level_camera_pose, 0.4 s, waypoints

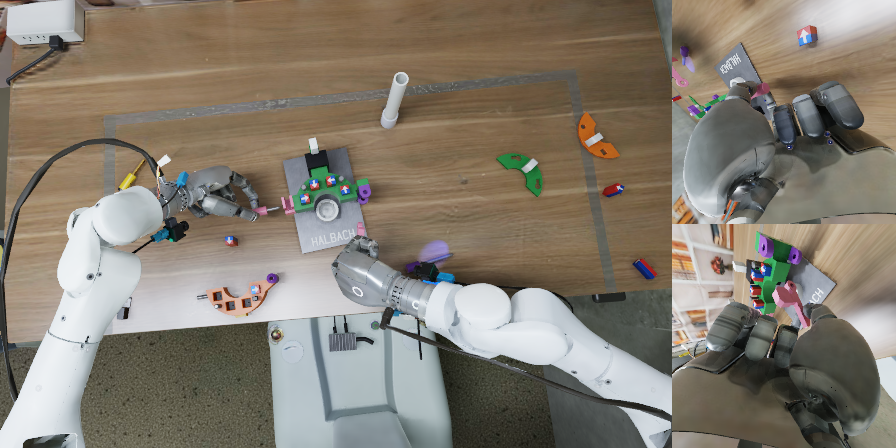R 39 793 74, 0 72 69, 99 12 -12, 6, tips -49 -153 230, -49 -164 229, -27 -142 136, -6 -143 132, 16 -145 128. L -152 803 152, 61 67 -42, -21 65 73, 12, tips -44 158 223, -44 179 224, -21 153 128, -1 156 123, 20 157 118. Camera 888, 0 99 16, 100 0 0
R510698269500572569599512488006t500500500i500500500m500500500r500500500l500500500 L462701288561567458479565573012t500500500i500500500m500500500r500500500l500500500

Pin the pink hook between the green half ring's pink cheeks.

R486695268482569570598509517000 L462701288561567458479565573000
